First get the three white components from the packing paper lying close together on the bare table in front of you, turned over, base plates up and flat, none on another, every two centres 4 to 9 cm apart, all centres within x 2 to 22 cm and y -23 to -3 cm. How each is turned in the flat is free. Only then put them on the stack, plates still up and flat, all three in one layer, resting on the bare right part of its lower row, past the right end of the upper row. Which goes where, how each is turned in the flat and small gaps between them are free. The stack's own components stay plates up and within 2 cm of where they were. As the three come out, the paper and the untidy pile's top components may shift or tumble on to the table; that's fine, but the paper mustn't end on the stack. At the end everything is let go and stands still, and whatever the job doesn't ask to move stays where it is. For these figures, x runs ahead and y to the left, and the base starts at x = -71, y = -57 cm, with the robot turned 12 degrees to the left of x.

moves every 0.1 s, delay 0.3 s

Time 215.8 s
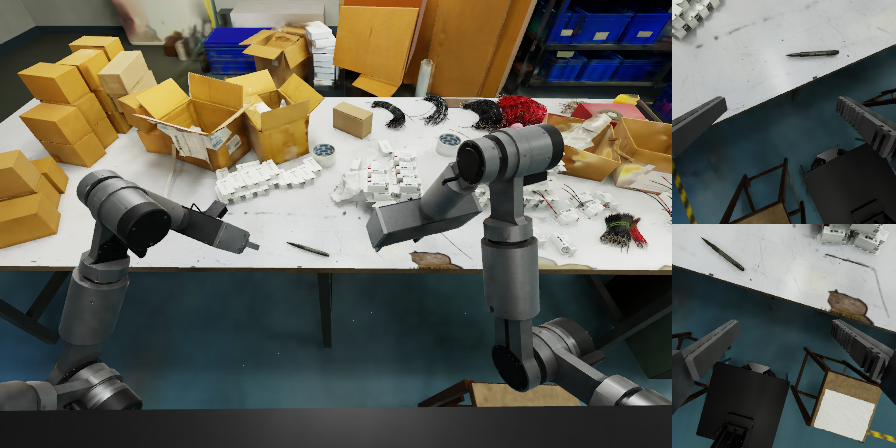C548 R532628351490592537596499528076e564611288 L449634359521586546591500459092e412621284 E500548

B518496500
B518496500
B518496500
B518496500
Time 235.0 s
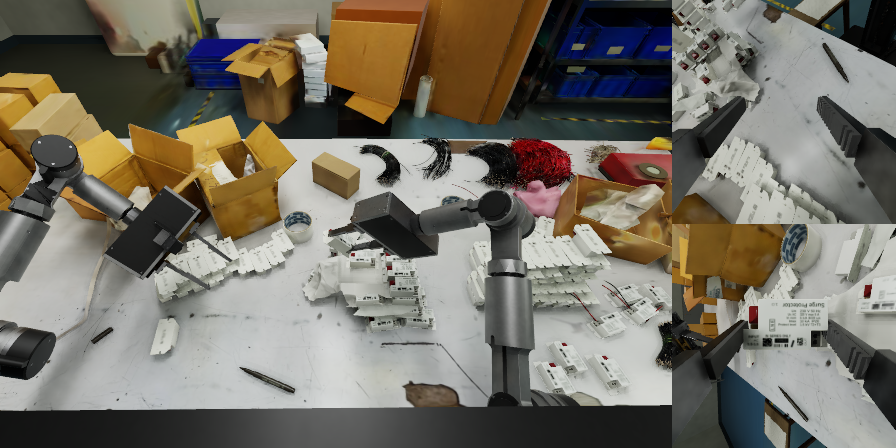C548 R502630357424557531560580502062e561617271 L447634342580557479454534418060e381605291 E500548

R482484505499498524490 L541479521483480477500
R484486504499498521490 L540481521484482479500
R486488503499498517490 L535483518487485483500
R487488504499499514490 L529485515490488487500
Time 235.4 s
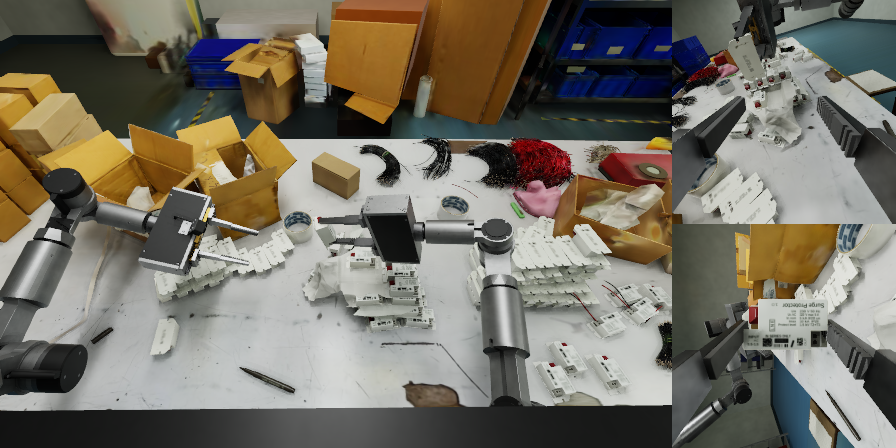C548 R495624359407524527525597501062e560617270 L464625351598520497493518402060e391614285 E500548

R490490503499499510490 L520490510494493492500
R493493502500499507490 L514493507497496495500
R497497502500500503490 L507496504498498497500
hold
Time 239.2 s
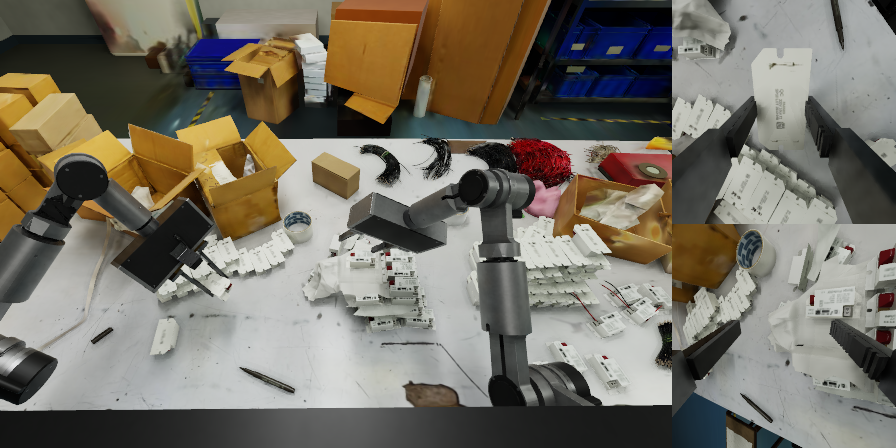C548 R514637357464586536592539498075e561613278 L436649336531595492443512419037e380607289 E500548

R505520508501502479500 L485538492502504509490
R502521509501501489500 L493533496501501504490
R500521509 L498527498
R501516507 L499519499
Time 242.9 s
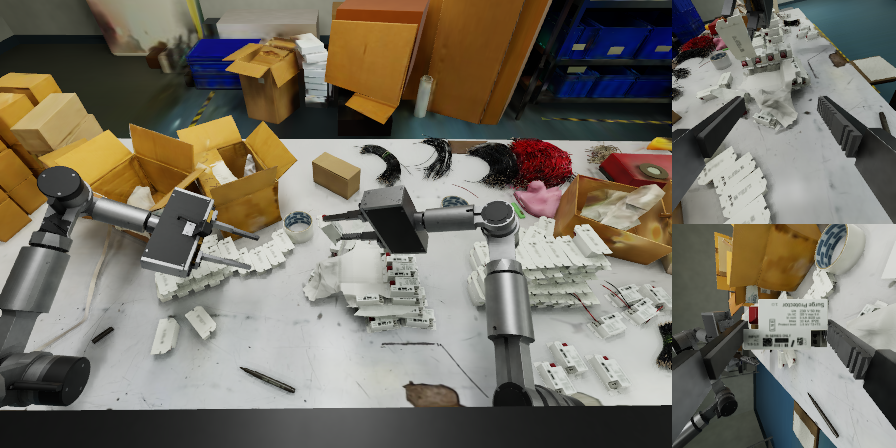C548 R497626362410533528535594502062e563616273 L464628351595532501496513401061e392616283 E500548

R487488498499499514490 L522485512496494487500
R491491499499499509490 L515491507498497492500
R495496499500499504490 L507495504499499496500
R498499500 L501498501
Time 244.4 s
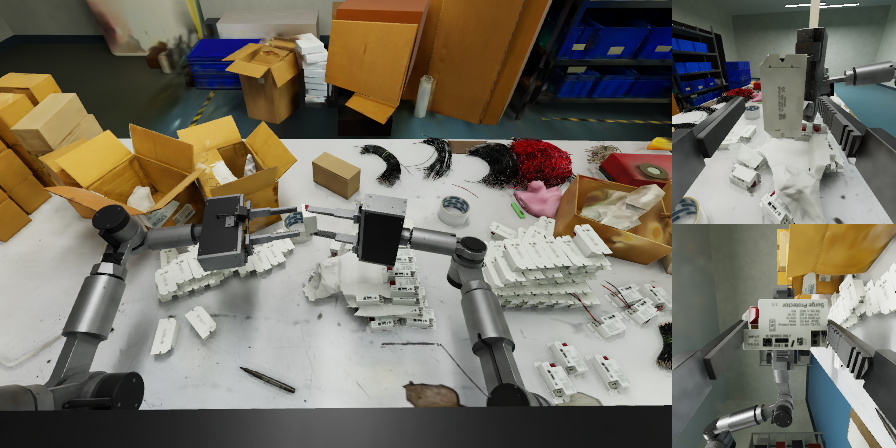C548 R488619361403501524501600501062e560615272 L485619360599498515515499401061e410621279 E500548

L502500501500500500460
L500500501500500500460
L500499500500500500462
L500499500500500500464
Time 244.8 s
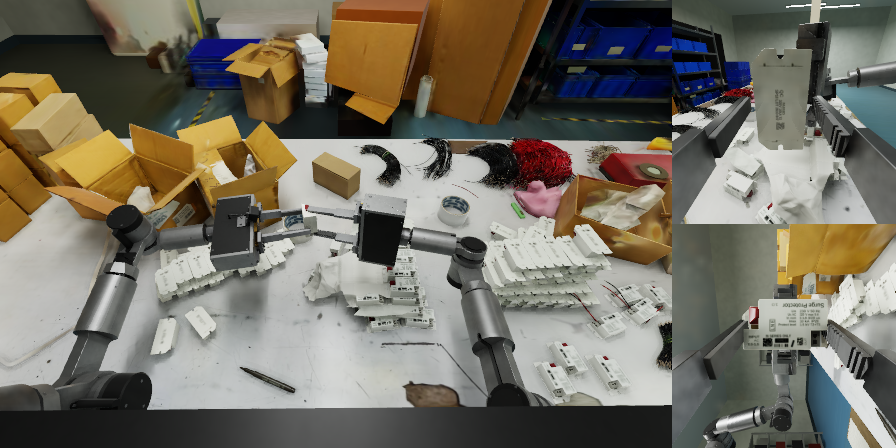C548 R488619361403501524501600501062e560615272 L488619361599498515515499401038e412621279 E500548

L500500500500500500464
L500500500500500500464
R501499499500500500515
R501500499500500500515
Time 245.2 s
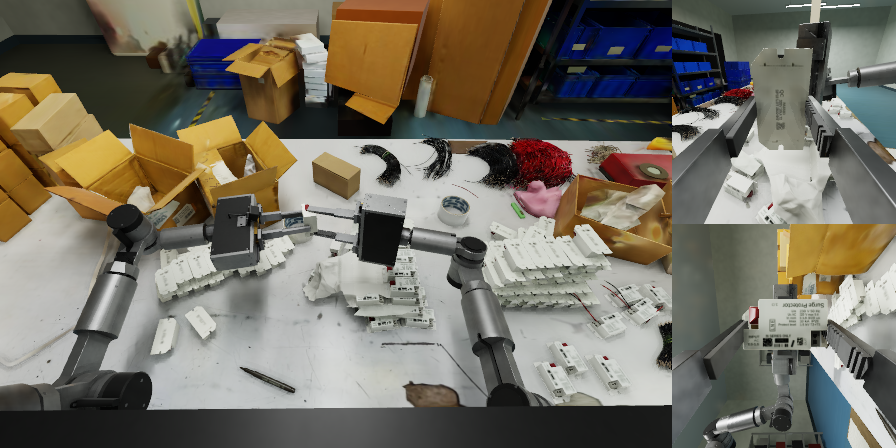C548 R488619361403501524501600501062e560615272 L488619361599498515515499401037e412621279 E500548

R507500499500501500512 L491500499
R512500497 L481500497
R524500494 L466505489502503504490
R534500491 L454510482505506509490
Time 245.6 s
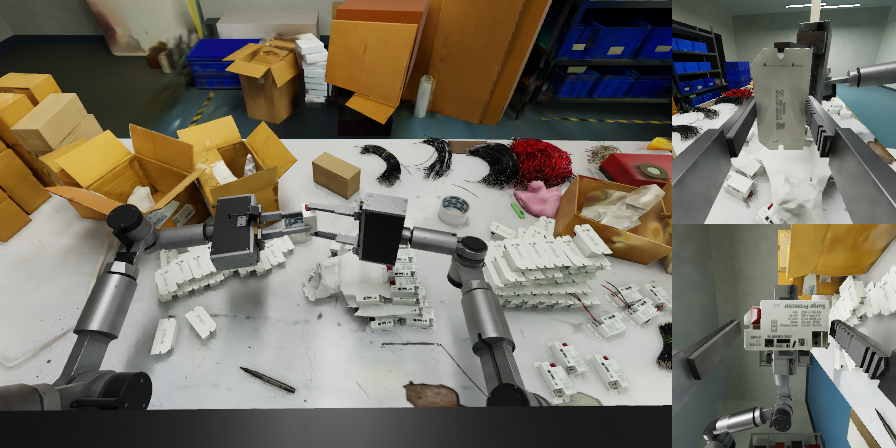C548 R489619360403501524501600501075e561616272 L487619360599498515515499401037e410621279 E500548

R539500491 L451518473510512519490
R539501490 L453524466515518528490
R534501492 L458525466517520531490
R527500493 L462524468516520531490
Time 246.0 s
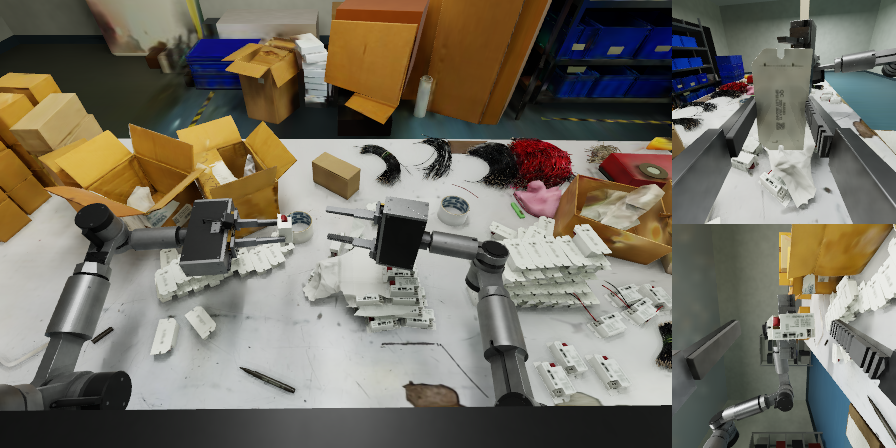C548 R501618357403501524501600501076e564619270 L470624353599512506505508400037e400619280 E500548

R518500496 L463524470516519531490
R512500497 L465523471516520531490
R506500498 L465524471516520531490
R502500500 L465523471516520531490
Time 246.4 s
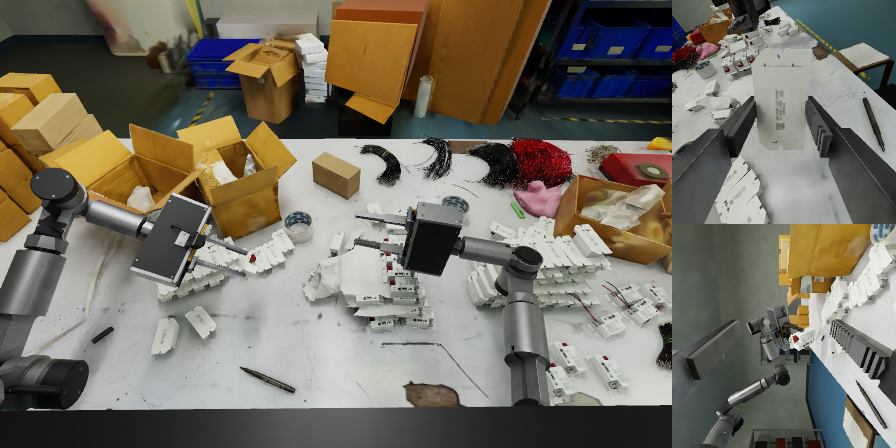C548 R513618354403501524501600501076e568621269 L454634338582555486467527409037e387614284 E500548

L464525470516520531490
L464526469516520530490
L463530469515519529490
L462534468515518528490
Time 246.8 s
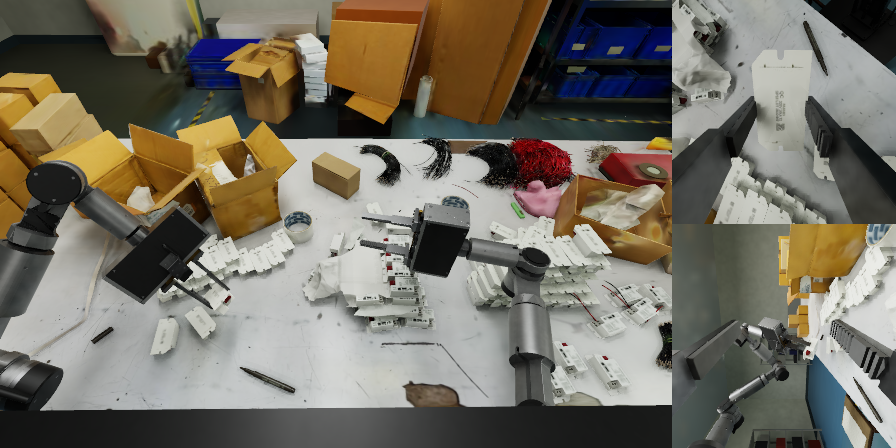C548 R515619354403501524501600501076e569622268 L440644326543589485431522432037e380611284 E500548

L471537475510512519490
L481539482504506510490
L490536491501502504490
L496531495
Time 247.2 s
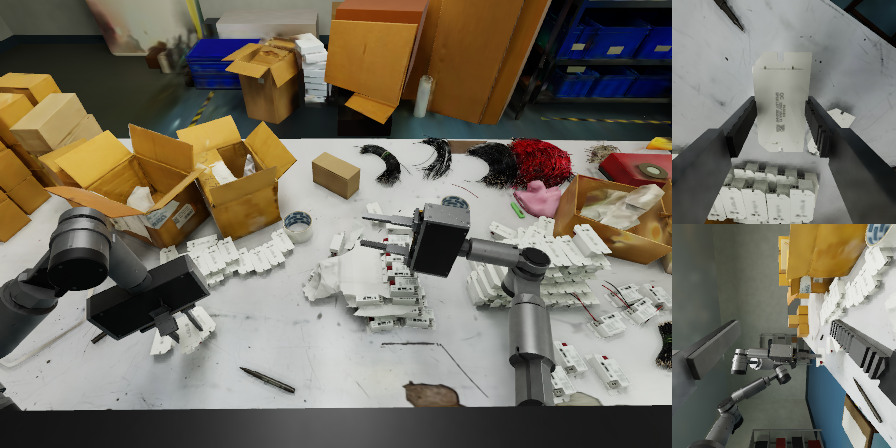C548 R515619354403501524501600501076e569622268 L426659313505600499411504454037e375614278 E500548

L498522499
L499515499
L500506500500500500515
L500501500500500500515
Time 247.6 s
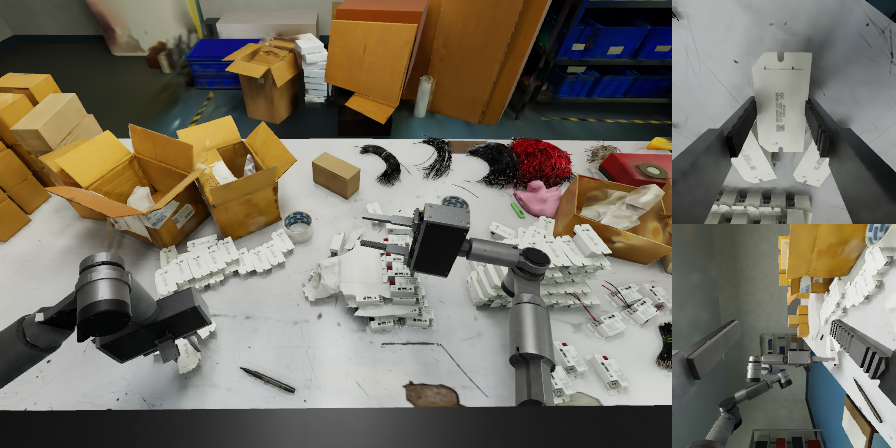C548 R515619354403501524501600501076e569622268 L423671311502600500411501455037e371616271 E500548

L500500500500500500512
hold
hold
hold
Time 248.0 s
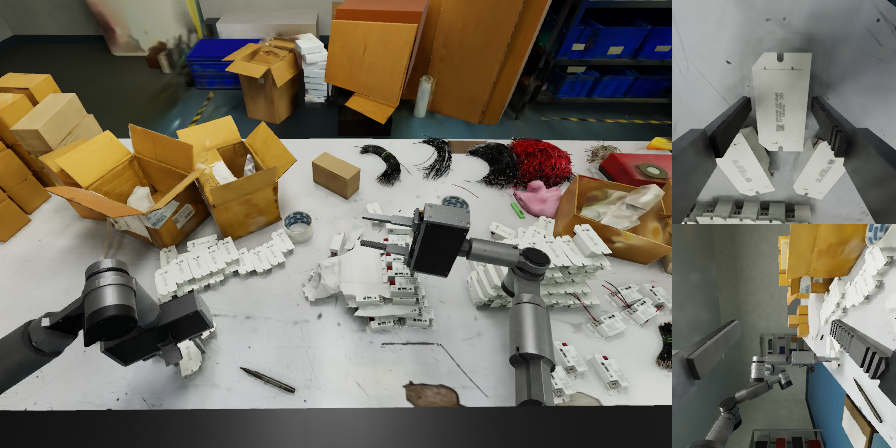C548 R515619354403501524501600501076e569622268 L423673311502600500411502455051e371617270 E500548

L500492500
L500484500
L500481500500491497500
L500481500499482495500
L500485500497473492500
L501489499496466490500
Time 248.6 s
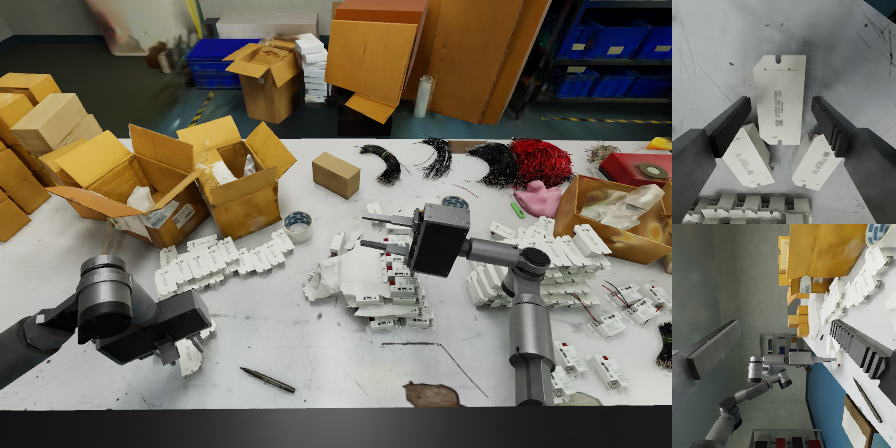C548 R515619354403501524501600501076e569622268 L423668311503600500413503451051e371617270 E500548

L500492498496464489540
L499493499497464489540
L497494497496465489531
L496495496496465489518
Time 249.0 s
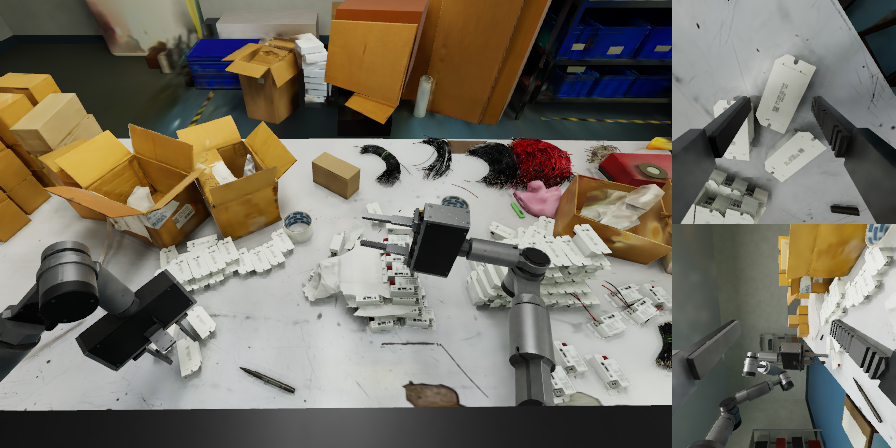C548 R515619354403501524501600501076e569622268 L422663311517599500446509416061e372620264 E500548

L494498496496464489505
L494500496496464489500
L494501495496467491500
L494502495497470491500
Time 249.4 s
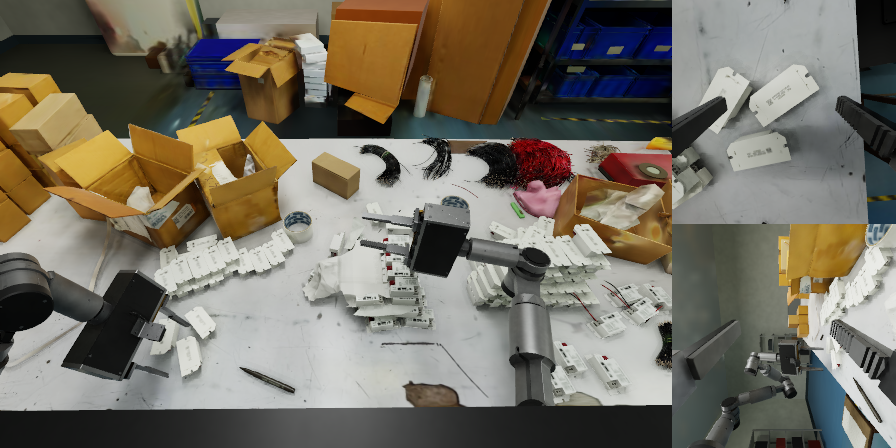C548 R515619354403501524501600501076e569622268 L420660311531595508498509400092e375625252 E500548

L499509498498480494500
L504515501499488496500
L506514502499495498500
L505512501
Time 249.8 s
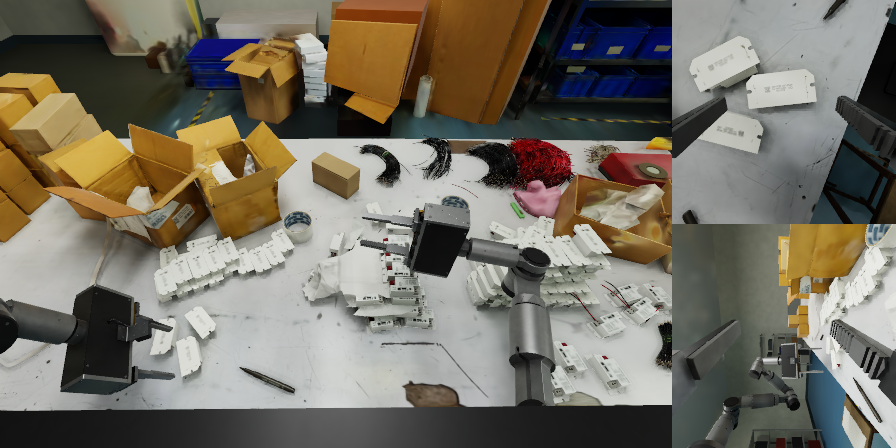C548 R514619354403501524501600501076e569622268 L418662309537591518540502408092e381629239 E500548

L503506502
hold
hold
hold
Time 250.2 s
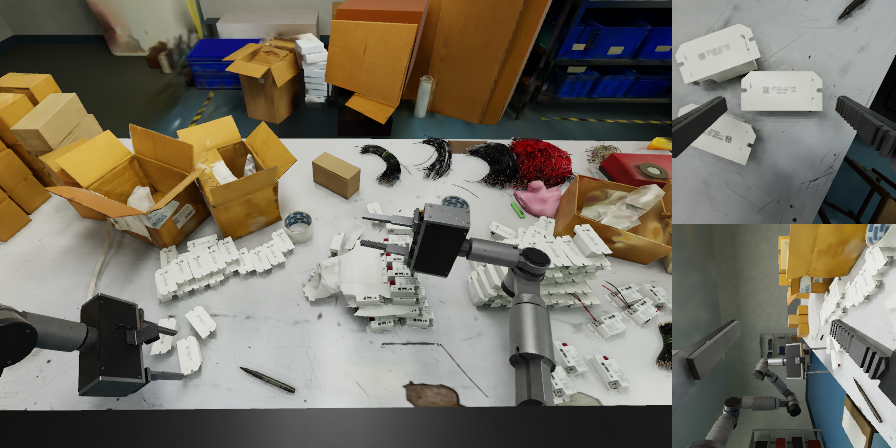C548 R515619354403501524501600501076e569622268 L420666310538590519544500410092e384630236 E500548

L503503501
L506506503
L508511504
L508515504
L506513502
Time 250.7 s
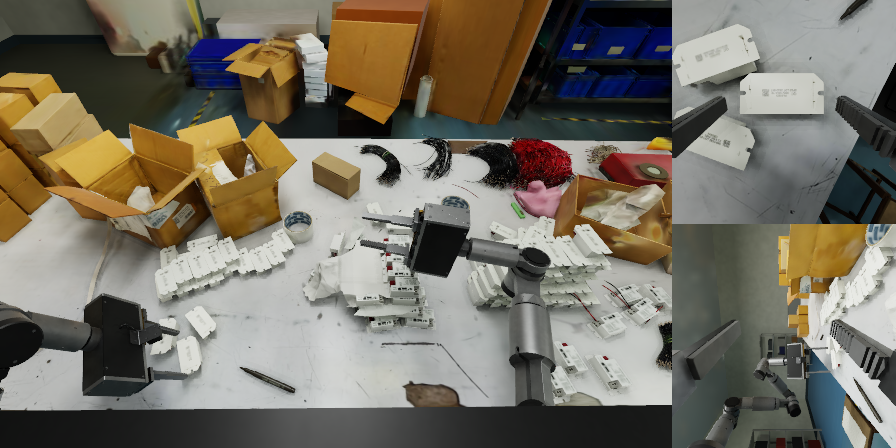C548 R515619354403501524501600501076e569622268 L421668311538590519544500410092e385631235 E500548

L504508501
L502504501501500500460
L501502500501500500460
L500501500500500500460
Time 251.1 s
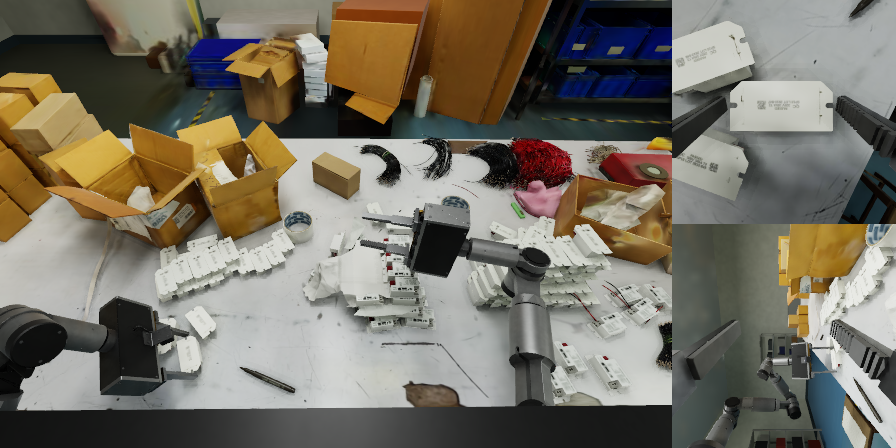C548 R515619354403501524501600501076e569622268 L424673312538590519544500410092e387631235 E500548

L500500500500500500460
L500500500500500500460
L500500499500500500460
L500490500
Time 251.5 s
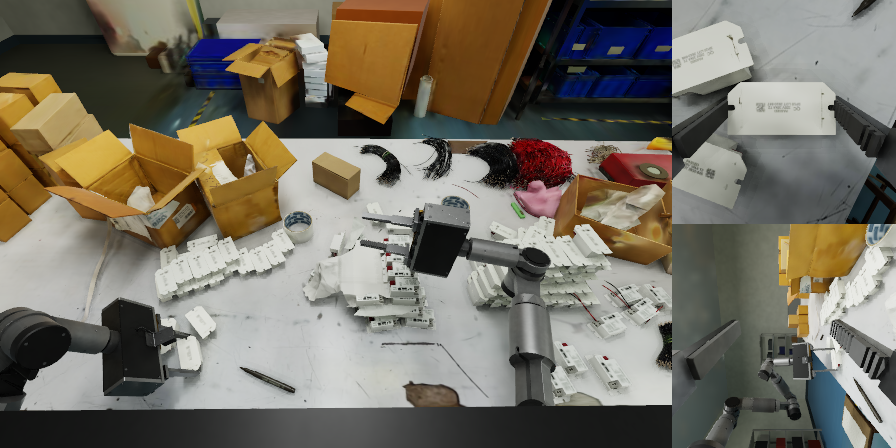C548 R515619354403501524501600501076e569622268 L424673313538590520544501410080e387631234 E500548

L500481500
L503466508
L507454516
L517462538500499500490
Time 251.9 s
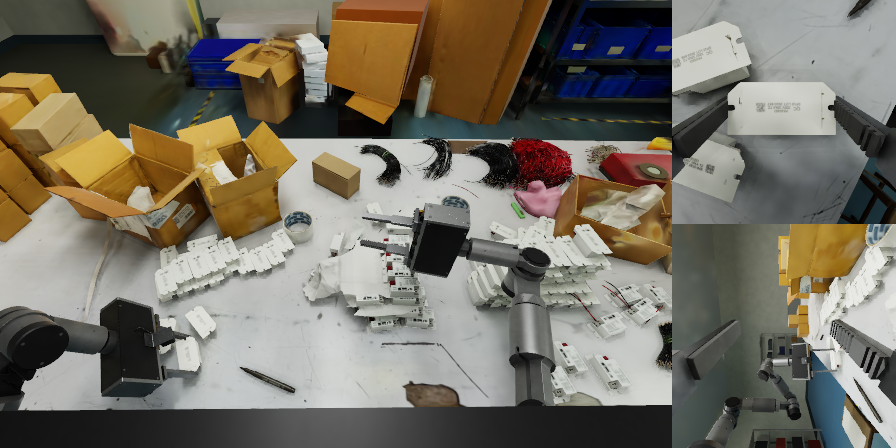C548 R515619354403501524501600501076e569622268 L425670312538590520544501410080e387631238 E500548

L525476555
L528484562501498500490
L528488562
L529491562501498499490
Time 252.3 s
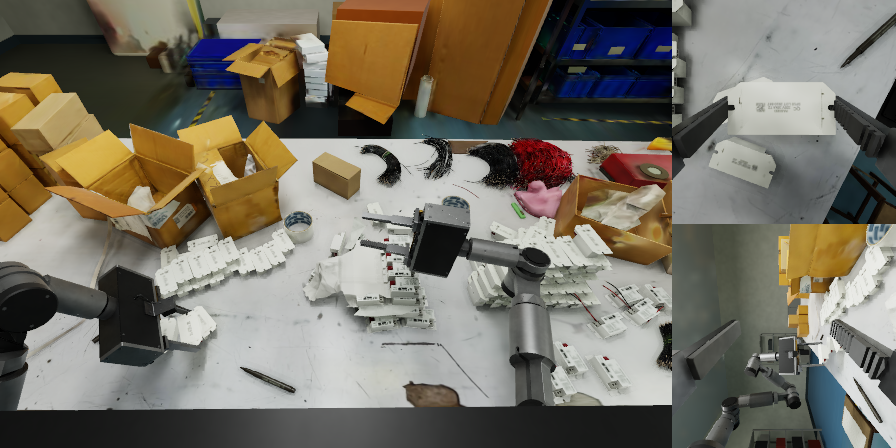C548 R515619354403501524501600501076e569622268 L429657323538591519545500411079e389629254 E500548

L529493562500498499490
L526495560500498500490
L524496557
L514507543
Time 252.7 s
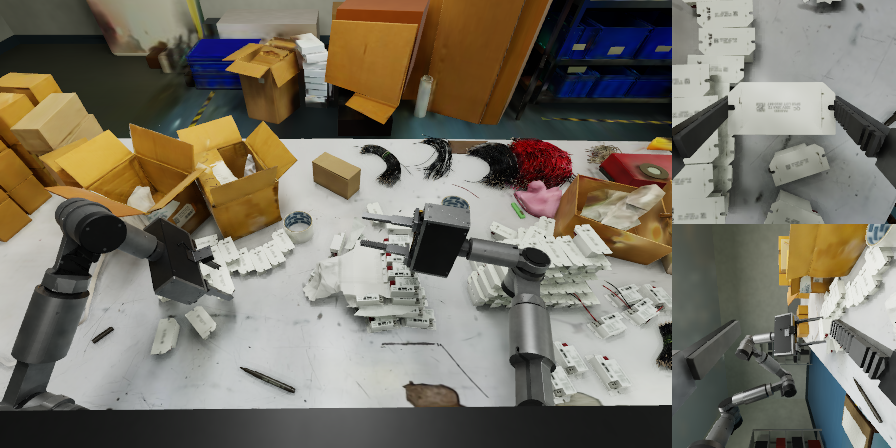C548 R515619354403501524501600501076e569622268 L443653352538590520548499412079e398620279 E500548

L504516530
L501518514
L501514504
L500508500
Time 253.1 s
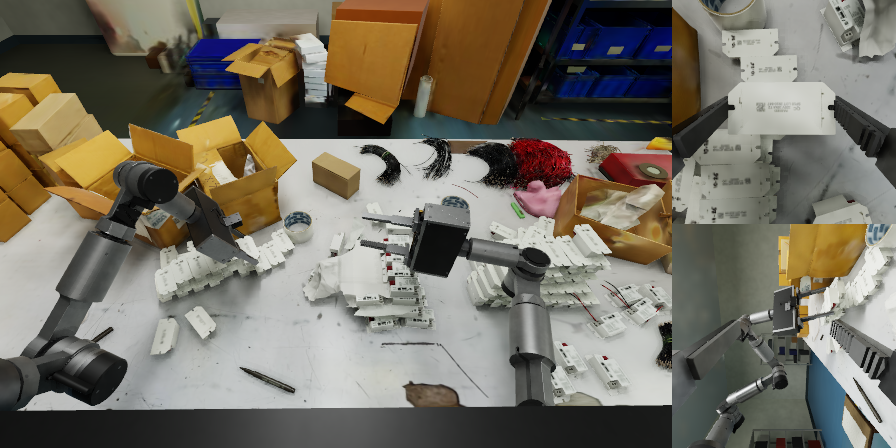C548 R515619354403501524501600501076e569622268 L450657370538590520548499412079e403612290 E500548

L500502500
hold
hold
hold
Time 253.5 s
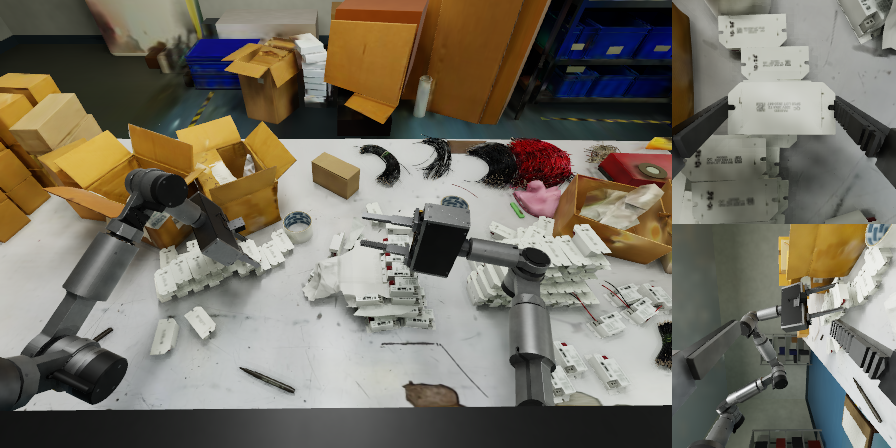C548 R515619354403501524501600501076e569622268 L449660371538590520549499413079e404612291 E500548

hold
L499505500500499500490
L498510501
L499511500
L500511500
L500509500
L500505500
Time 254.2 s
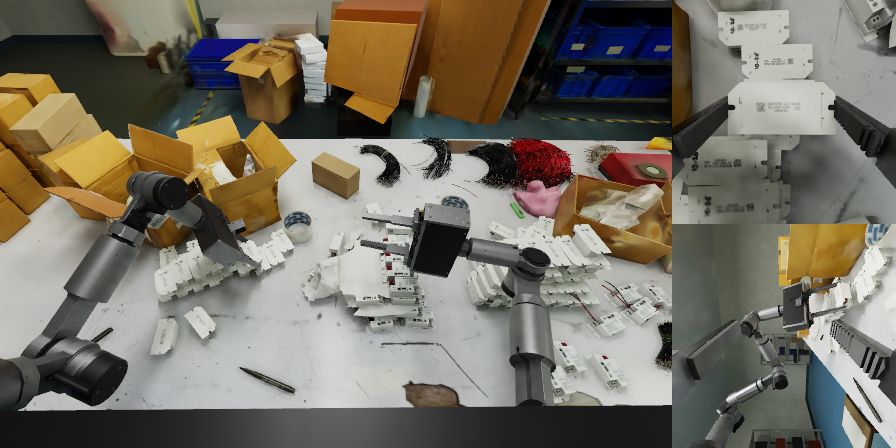C548 R515619354403501524501600501076e569622268 L449663371538590521549500413079e404613290 E500548

L500502500500499500514
L500500500500499500514
L500499500500500500511
hold
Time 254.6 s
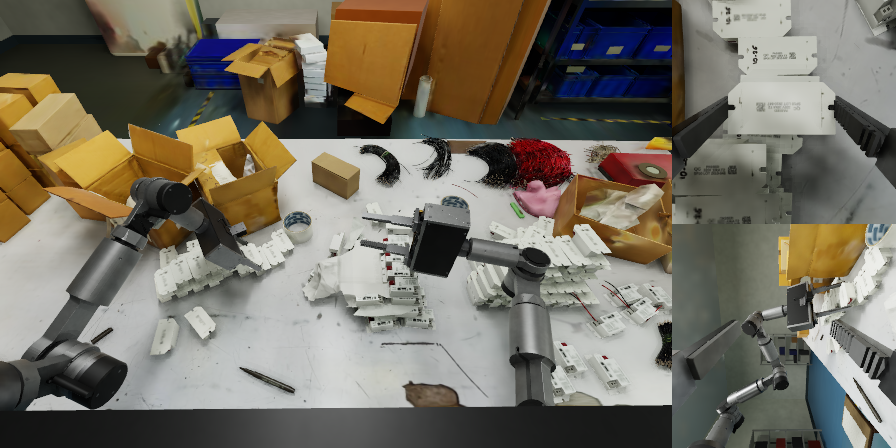C548 R515619354403501524501600501076e569622268 L449665372537590521550500413080e404613289 E500548

hold
hold
L501491498
L501482497
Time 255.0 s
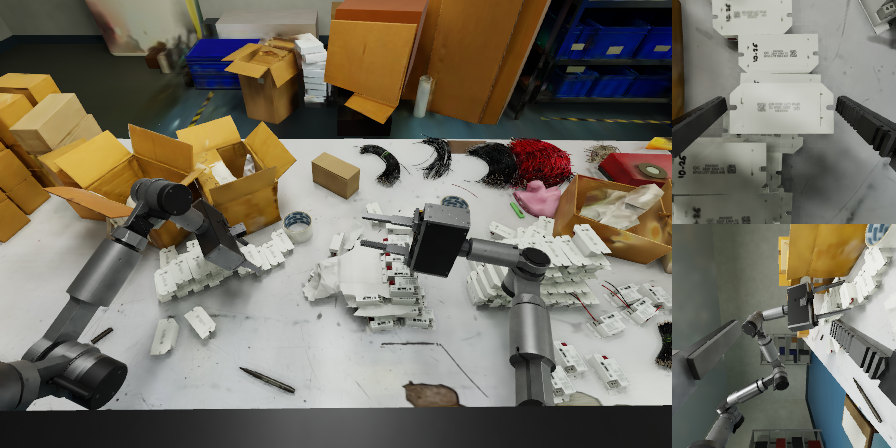C548 R515619354403501524501600501076e569622268 L449666372537590521550500413092e403613289 E500548

L494474484
L486469471
L474484456500495500500
L466498447500490500500
L462509441499488500500
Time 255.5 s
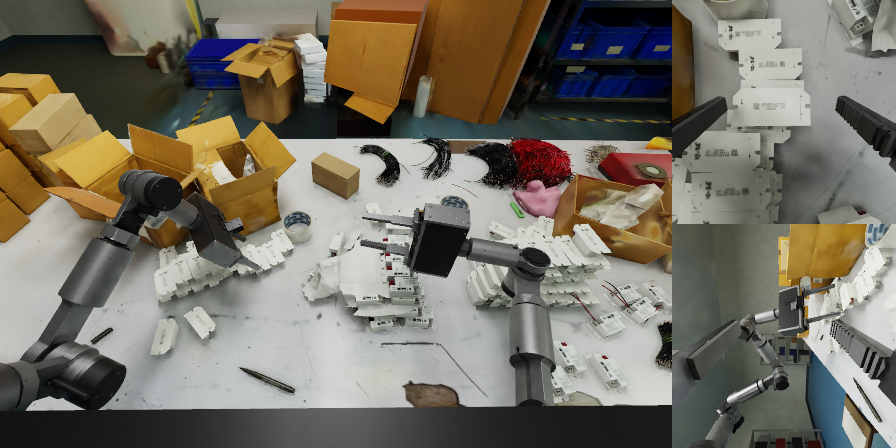C548 R515619354403501524501600501076e569622268 L447655365538590522549500413092e401616285 E500548

L463510443499487500500
L465511446499488501500
L467511449500490501500
L480518467500493500500
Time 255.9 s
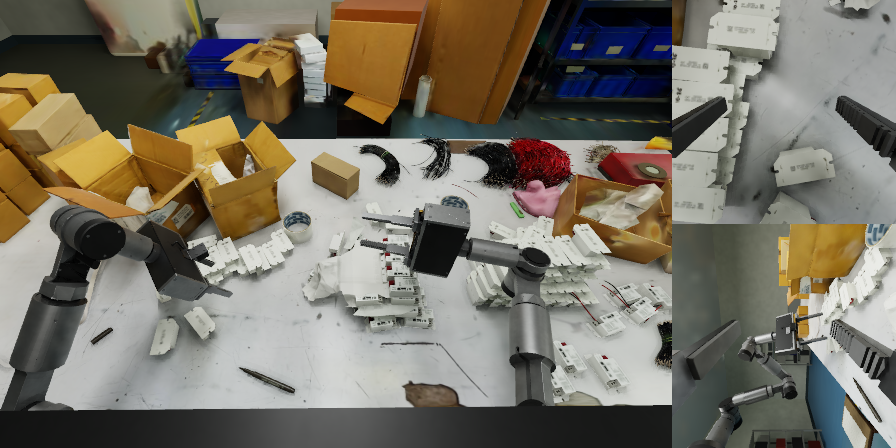C548 R515619354403501524501600501076e569622268 L432656342534590528564500423092e395626266 E500548

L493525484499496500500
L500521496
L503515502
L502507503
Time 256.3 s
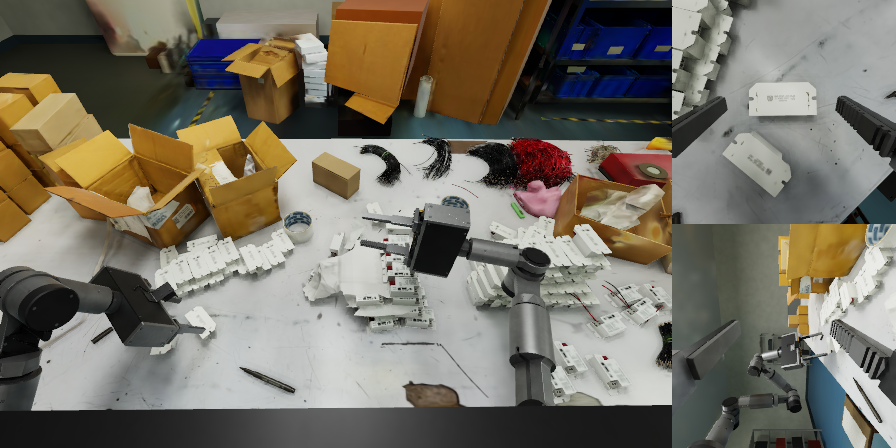C548 R514619354403501524501600501076e569622268 L423663328530590531572500431092e392631249 E500548

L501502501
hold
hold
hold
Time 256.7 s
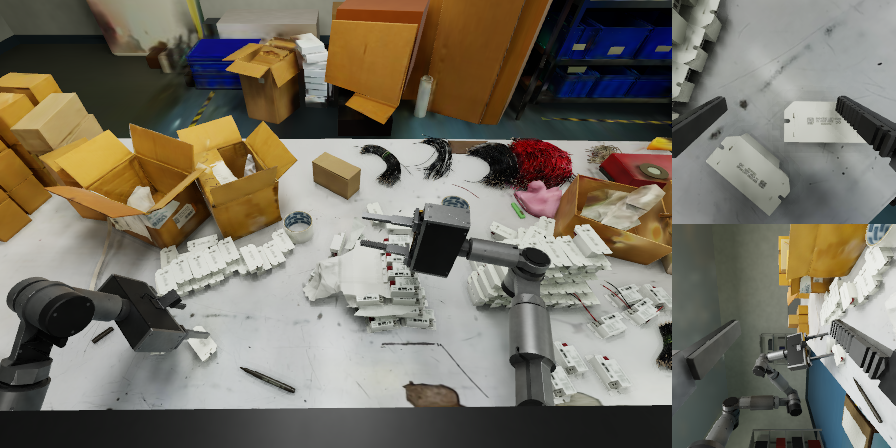C548 R515619354403501524501600501076e569622268 L423667329530590531572500431092e393632246 E500548

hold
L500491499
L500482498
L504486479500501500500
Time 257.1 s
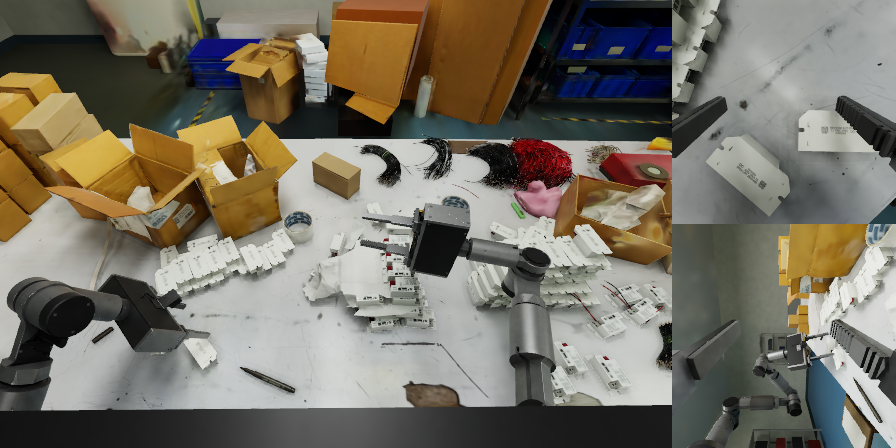C548 R515619354403501524501600501076e569622268 L423667329530590531572500431092e393632246 E500548

L508493459500502500500
L508504459
L508510468
L506512485
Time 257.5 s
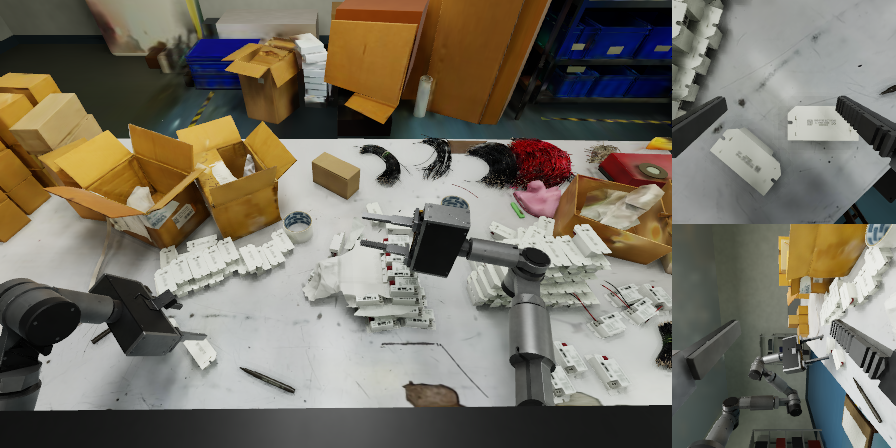C548 R515619354403501524501600501076e569622268 L425661321530590531571501430092e393632242 E500548

L505513498
L502507502
hold
hold
